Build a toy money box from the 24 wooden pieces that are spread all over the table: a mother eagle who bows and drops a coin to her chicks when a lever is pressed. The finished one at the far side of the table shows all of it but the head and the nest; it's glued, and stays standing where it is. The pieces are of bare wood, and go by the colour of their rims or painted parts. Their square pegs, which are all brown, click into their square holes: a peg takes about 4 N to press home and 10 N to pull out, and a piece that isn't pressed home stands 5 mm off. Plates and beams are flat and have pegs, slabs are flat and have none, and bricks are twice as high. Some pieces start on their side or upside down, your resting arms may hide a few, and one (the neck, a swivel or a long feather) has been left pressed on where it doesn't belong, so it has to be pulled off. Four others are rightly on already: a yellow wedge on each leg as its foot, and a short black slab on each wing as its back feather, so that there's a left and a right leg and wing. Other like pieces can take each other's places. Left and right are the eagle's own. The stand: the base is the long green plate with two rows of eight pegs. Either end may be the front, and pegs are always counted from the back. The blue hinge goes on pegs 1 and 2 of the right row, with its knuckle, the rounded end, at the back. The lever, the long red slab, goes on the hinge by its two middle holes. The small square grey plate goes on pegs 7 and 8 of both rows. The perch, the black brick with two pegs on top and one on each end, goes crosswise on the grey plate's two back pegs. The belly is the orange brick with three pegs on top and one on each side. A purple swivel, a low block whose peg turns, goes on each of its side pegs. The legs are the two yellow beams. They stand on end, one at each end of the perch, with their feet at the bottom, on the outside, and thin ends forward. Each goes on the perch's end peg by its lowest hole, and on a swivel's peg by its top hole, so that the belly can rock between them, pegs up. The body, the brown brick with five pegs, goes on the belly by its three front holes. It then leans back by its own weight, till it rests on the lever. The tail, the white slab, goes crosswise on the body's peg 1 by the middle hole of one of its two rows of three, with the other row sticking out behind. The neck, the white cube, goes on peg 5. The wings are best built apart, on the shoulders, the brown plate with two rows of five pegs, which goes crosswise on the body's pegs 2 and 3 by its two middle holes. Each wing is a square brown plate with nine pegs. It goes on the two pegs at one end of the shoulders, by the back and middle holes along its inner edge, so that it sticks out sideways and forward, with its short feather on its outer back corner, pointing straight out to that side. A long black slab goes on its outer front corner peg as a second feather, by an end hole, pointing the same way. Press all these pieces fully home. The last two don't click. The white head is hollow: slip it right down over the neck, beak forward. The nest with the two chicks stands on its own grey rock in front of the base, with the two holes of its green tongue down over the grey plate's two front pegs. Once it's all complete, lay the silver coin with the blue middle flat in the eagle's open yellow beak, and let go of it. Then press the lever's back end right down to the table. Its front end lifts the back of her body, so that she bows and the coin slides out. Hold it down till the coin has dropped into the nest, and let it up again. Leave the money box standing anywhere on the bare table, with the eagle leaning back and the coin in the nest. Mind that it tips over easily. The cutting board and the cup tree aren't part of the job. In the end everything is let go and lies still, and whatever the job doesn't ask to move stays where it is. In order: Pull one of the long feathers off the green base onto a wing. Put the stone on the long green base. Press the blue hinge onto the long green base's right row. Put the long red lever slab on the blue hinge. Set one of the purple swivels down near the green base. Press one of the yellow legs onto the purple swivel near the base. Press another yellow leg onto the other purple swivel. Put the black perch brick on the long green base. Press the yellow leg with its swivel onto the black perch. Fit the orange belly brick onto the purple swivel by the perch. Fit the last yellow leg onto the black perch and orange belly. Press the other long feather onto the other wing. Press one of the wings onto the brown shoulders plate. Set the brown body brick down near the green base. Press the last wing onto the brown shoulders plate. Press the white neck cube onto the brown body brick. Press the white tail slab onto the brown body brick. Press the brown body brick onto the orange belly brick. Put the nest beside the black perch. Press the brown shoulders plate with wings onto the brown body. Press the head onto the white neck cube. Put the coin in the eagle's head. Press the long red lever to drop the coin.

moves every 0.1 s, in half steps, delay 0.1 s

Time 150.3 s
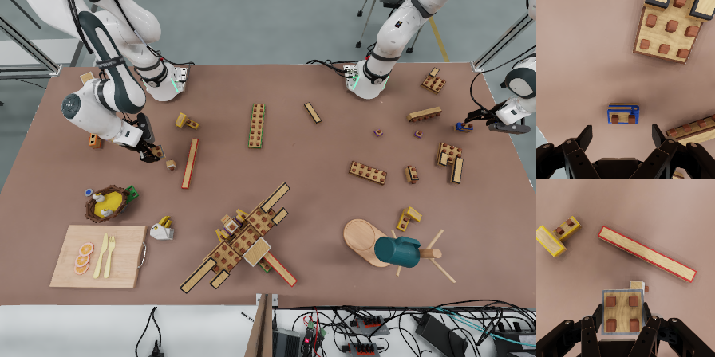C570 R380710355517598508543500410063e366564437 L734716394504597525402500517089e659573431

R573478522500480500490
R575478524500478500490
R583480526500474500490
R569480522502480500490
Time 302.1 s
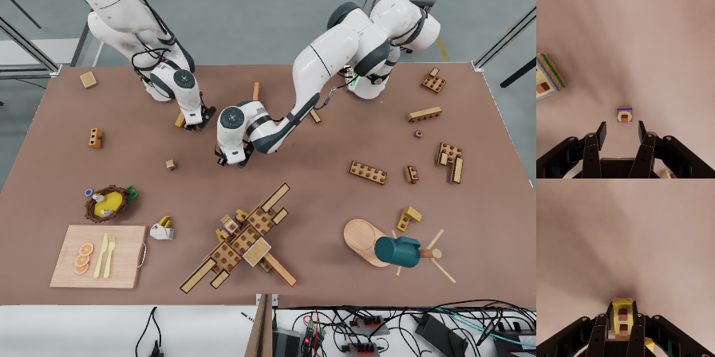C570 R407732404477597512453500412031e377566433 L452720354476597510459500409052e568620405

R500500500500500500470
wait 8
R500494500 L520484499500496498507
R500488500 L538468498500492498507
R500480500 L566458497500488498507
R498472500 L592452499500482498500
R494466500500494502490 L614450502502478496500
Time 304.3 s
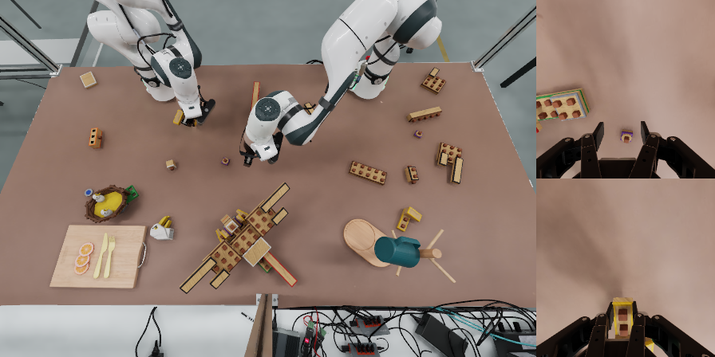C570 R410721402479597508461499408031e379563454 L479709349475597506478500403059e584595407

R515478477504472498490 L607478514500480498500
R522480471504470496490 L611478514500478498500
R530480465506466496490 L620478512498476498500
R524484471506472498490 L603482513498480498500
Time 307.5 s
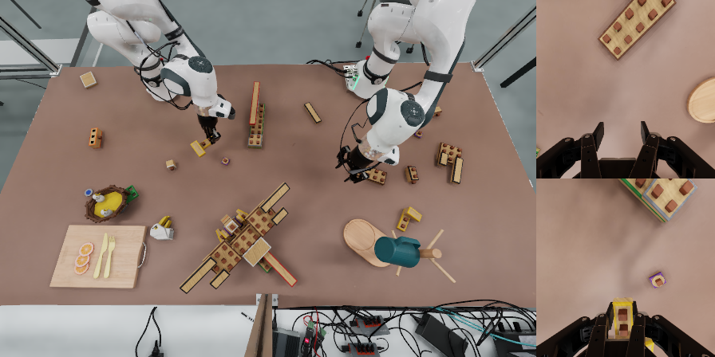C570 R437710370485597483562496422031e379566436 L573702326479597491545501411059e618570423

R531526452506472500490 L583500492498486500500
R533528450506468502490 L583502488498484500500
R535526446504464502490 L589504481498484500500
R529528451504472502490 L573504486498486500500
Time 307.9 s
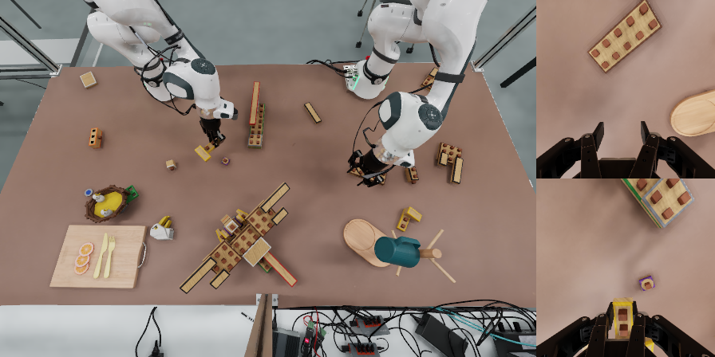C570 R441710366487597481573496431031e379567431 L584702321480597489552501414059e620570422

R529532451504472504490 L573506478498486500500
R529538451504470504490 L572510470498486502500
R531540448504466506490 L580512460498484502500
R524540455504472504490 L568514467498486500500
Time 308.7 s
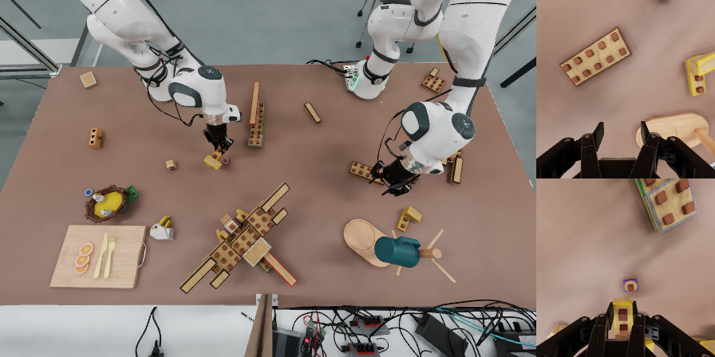C570 R447713358489596476587498451031e380571422 L605703311482597484565500424059e624572418

R511552473504486502490 L566518461500486502500
R509542474504490500490 L566518459500484502500
R507532476504494498490 L574518454500482502500
R505528476504494500490 L560516463500486502500
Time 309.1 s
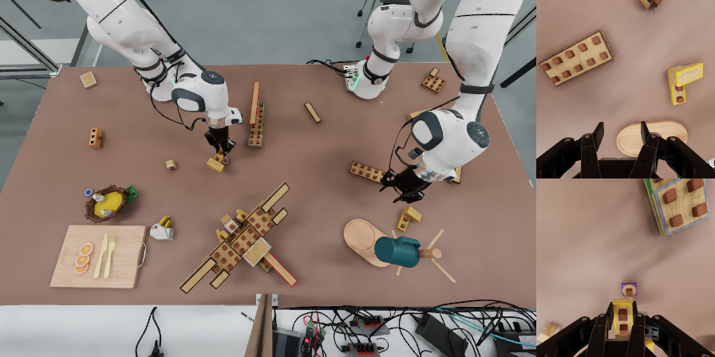C570 R448717358489596476590499456031e381573418 L614705305483597482570499429059e625574413

R503528476504494500490 L562520461502486502500
R503528478504494500490 L564522459502484502500
R501530482 L571524452502482502500
R501530490 L558522463502484502500
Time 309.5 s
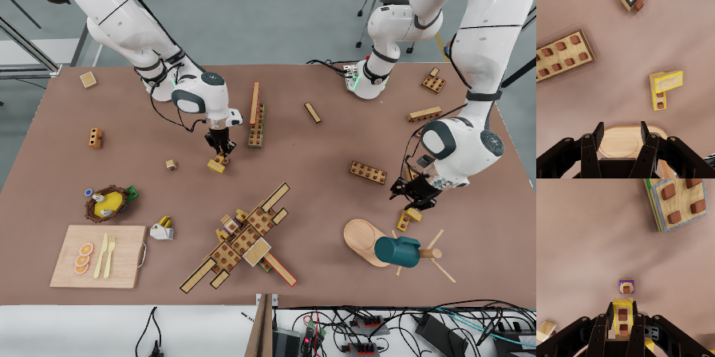C570 R448717355489596475591499458031e381574416 L624706297485597480576498435059e627578408

R500524498 L556526463504484502500
R498514504 L548528464504482504500
R498504504 L546528464504482504500
R498494504 L542528468502484504500
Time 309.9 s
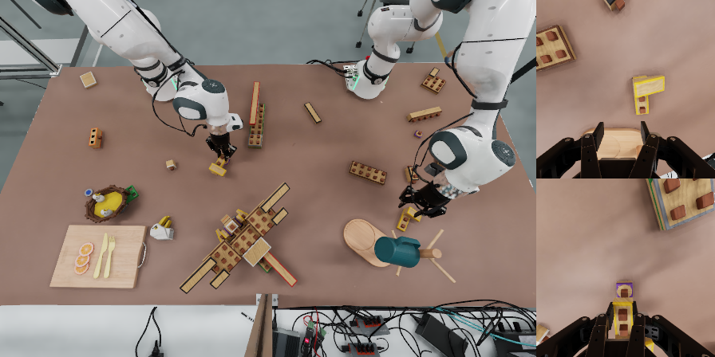C570 R449721354490597477591500458031e381577412 L632709291486597479579498439059e628582403

R498490504 L533524478502486502500
R498490504 L525524485502488502500
R496490502 L516522491502490502500
R494492502 L514522493502490504500
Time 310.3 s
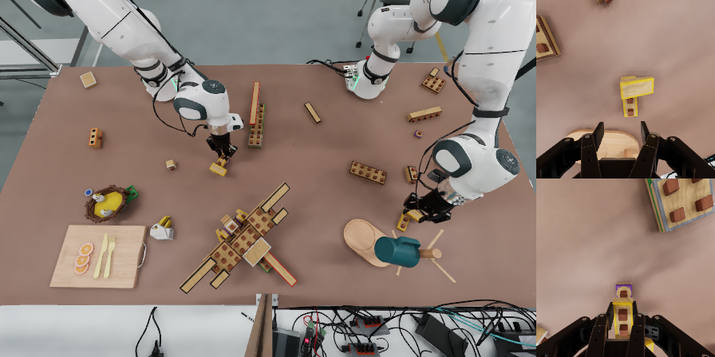C570 R449721355490597478591500459031e381577411 L637712285487597478582498443059e630586398

R492492500 L514522495502490504500
R492492500 L514522495502490502500
R494492500 L514522495502492502500
R494492502 L514520495502492502500
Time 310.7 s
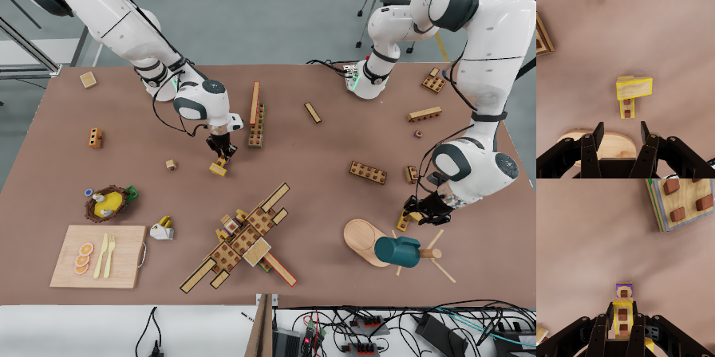C570 R449721355490597478591500459031e380577412 L638715284487597478583499445059e630588396

R496494504 L512516497502492502500
R496498506 L512512501502492502500
R496502508 L510508505502494502500
R496502508 L508506506502494502500
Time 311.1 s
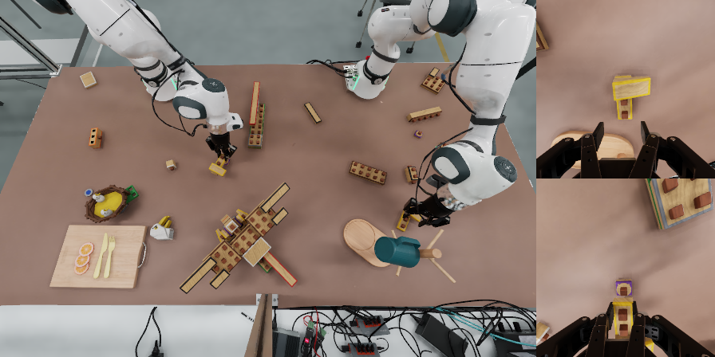C570 R449720354489597477591500459031e380577412 L639717282487597478584499446059e630590395

R498502506 L508504508502494502500
L506504508
L504502506
L500502506
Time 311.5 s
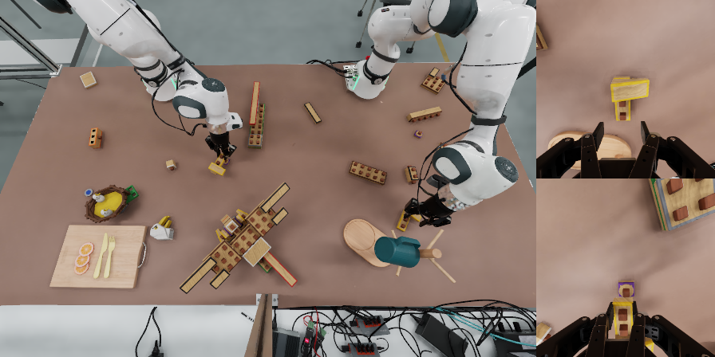C570 R448720355489597477591501459031e380576413 L640717282487597478585500447059e630590395

L496502506
L494500506
L494500504
L496500504
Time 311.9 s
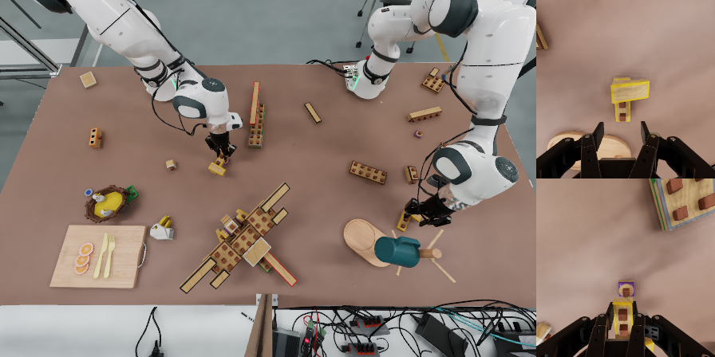C570 R448720355489597477591501459031e380576413 L640717283487597478585500448059e631590395

L500500504
L502500504
L502500504
L500500504
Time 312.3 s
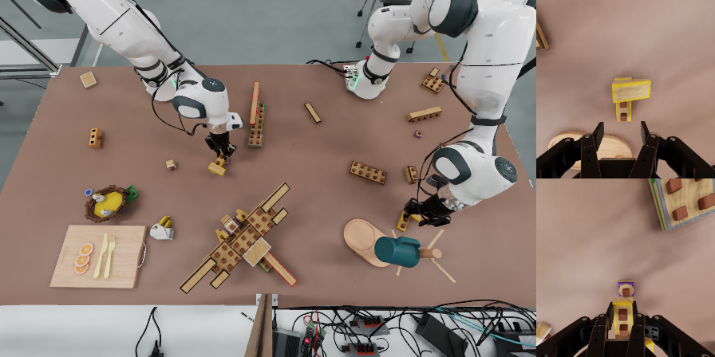C570 R448720355489597477591500459031e380576413 L640717283486597478585500448059e631590395

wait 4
L502496500
L502496500
L502496500
L502496500
L502496500
hold
R504506502
R508510504
R510510507
R510516505
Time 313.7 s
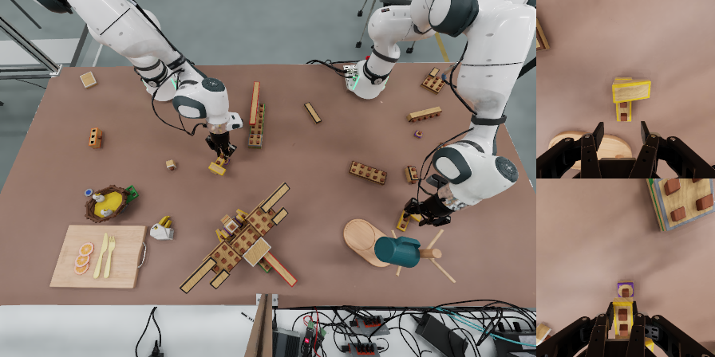C570 R448720355489597477591500458031e380576413 L640717283486597478585500448059e631590395

R508522502
R506524500
R506528500
R506526498
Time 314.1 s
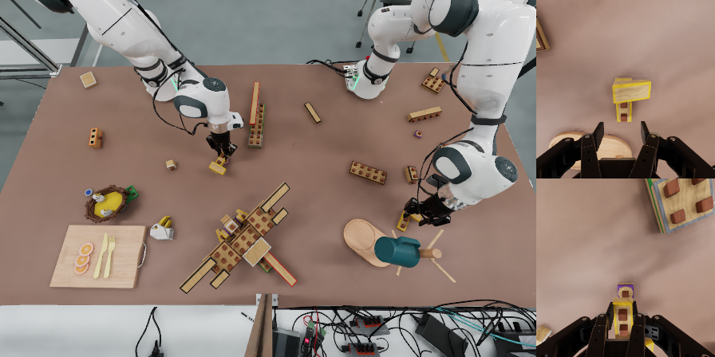C570 R449721356489597477591500458031e381576413 L640717283486597479585501448059e631590395

R508524498
R508522496
R510522497
R510522497
R510520497
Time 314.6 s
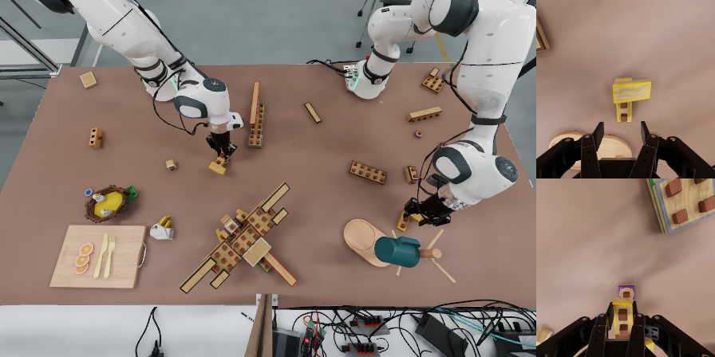C570 R448721356489597477590500457031e381577413 L640717283486597478585501448059e631590395

R508516494
R509508490
R509500488
R507496490
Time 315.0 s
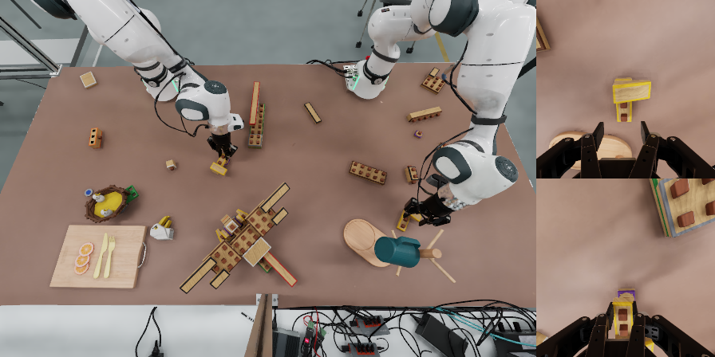C570 R449724356489597478591500458031e382578410 L640717283486597478585501448059e631590395

R502494494
R498496498
R496498502
R496498502
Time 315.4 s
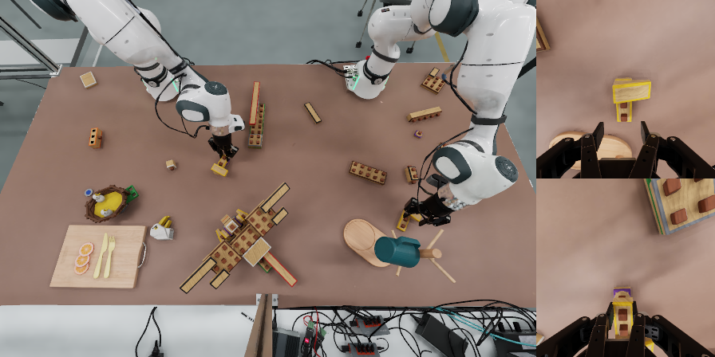C570 R450724355490597477591500458031e382579410 L640717283486597478585500448059e631590395

R496498502
R496498502
R494498502
R496498502
R496498502
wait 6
R498500502
R498502502
R498504502
R498506502
R498506502
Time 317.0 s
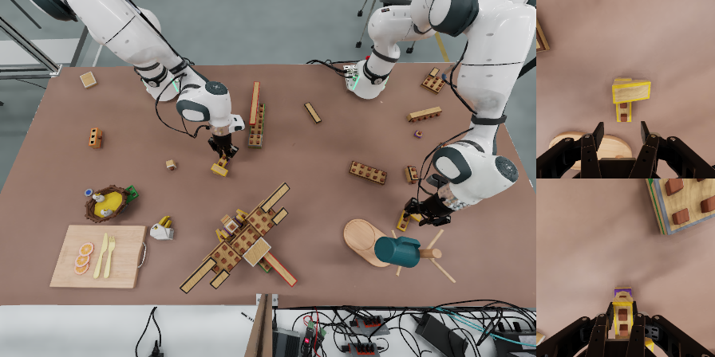C570 R450724355489597477591500459031e382579410 L640717283486597478585500448059e631590395

R498506502
R498506502
R498506502
R498506502
R500504502
R500504502
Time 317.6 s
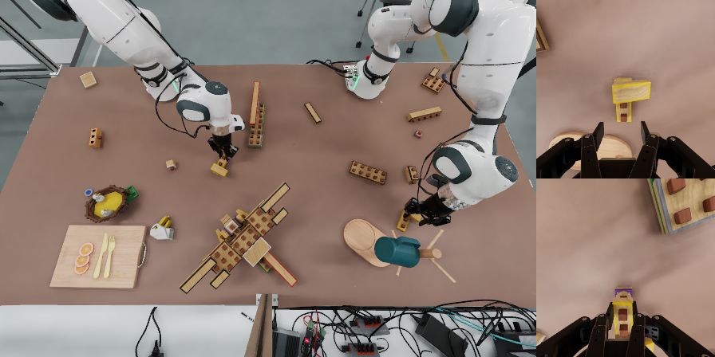C570 R449724355489597477591500459031e382579410 L640717283486597478585500448059e631590395

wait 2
R502504500
R504504500
R504506500
R504508500
R504510500
R504512500
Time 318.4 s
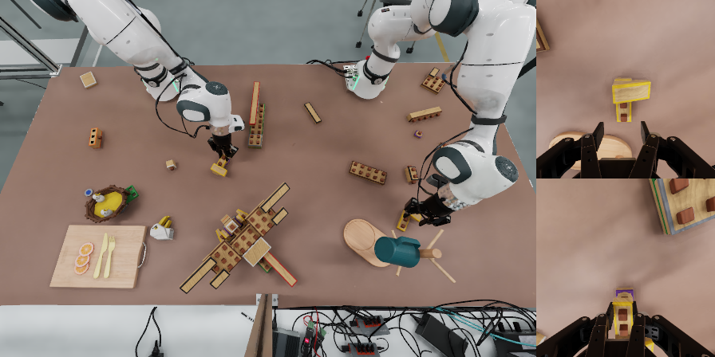C570 R449725356489597477591501458031e382579410 L640717283486597478585500448059e631590395

R504512502
R502516502
R502516504
R502514504
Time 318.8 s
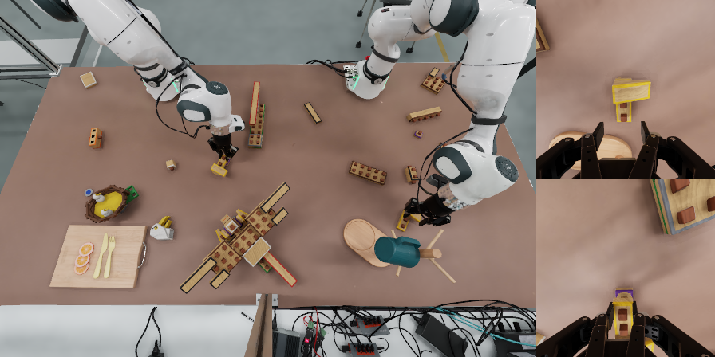C570 R449725356489596476591500459031e382579409 L640717283486597478585500448059e631590395

R500514504
R502510502
R504506500
R504504498
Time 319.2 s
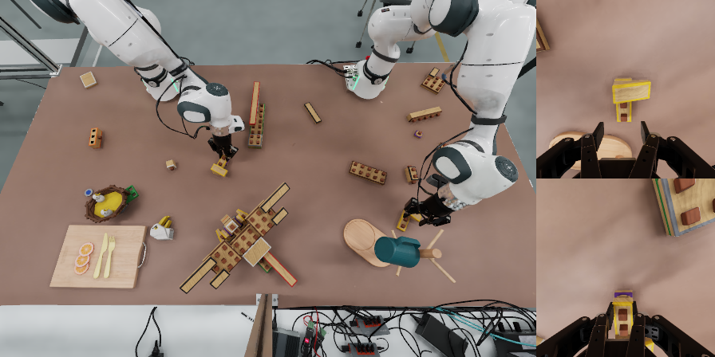C570 R449727356489597477591501458031e383580409 L640717283486597478585500448059e631590395

R504504500
R504504500
R502504500
hold
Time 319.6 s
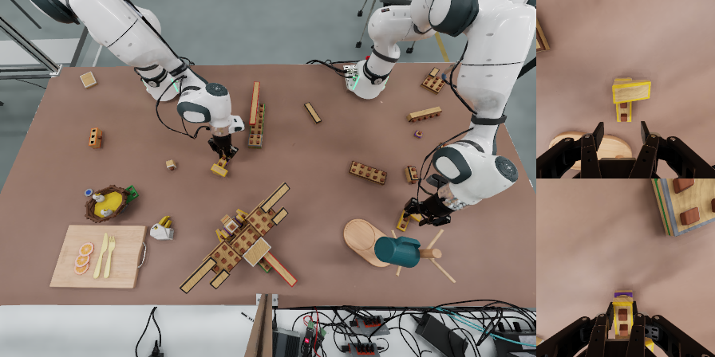C570 R449727356489597477591500458031e383580409 L640717283486597478585500448059e631590395

R504506498
R504508496
R504512498
R502514500
R502516502
R502518504504502500490
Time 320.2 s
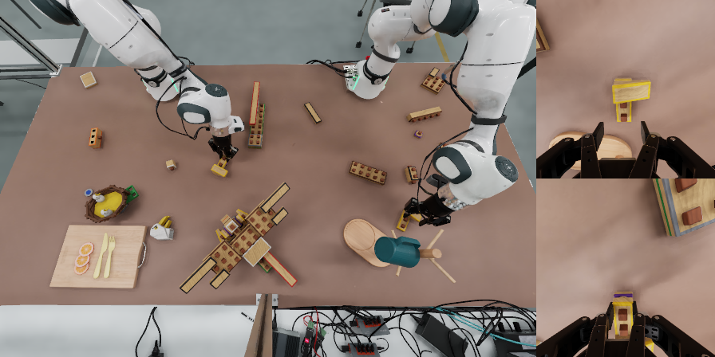C570 R449728356490597477591500459031e383580408 L640717283486597478585500448059e631590395

R500516502
R500516502
R500516502
R500516502
R500516502
R500516502
R500516502
R500516502
R500512502502500500490
R500506500
R500502500
R500498500500500500490
R500498500500500500522
R500498500500500500522
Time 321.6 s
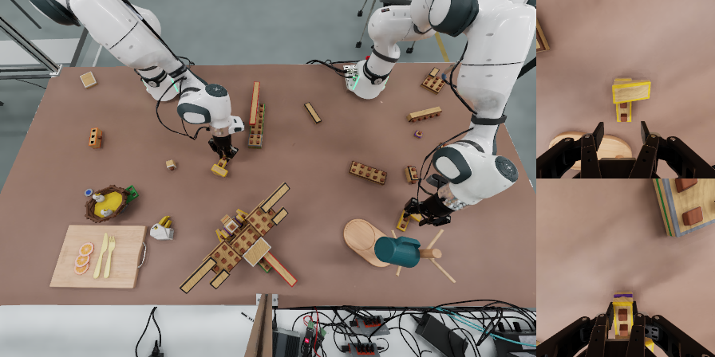C570 R449728356490597477591500459031e383580408 L640717283486597478585500448059e631590395

R500498500500500500522
R500498498500500500515
R498496496
R498494496
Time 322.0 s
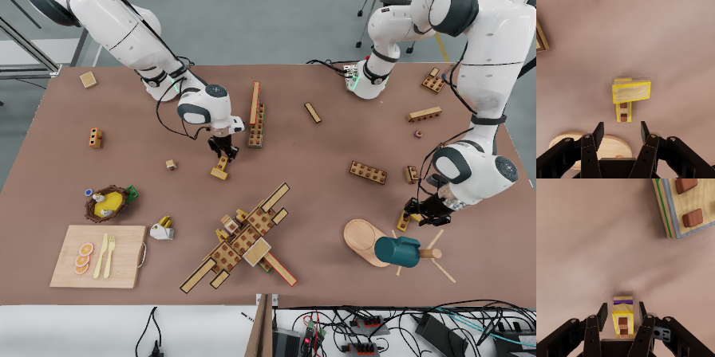C570 R449728357490597477591500459053e383581408 L640717283486597478585500448059e631590395

R498494496
R500494496
R500494496
R500494496
R500494498
R498494498
R498490500
R498486502
R500474506
R499464510
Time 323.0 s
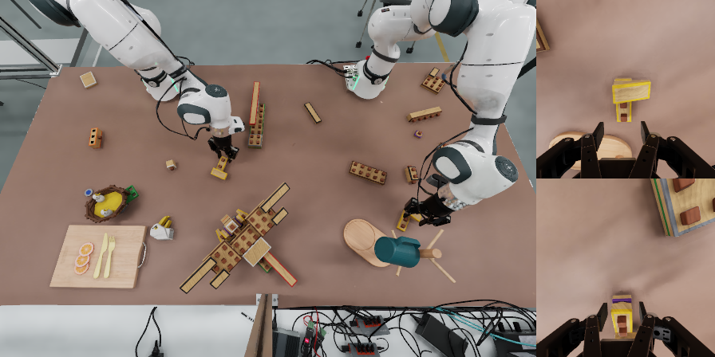C570 R449728356490597477591499458053e383580408 L640717283486597478585500448059e631590395

R501448514
R499436520
R491428524
R485424527
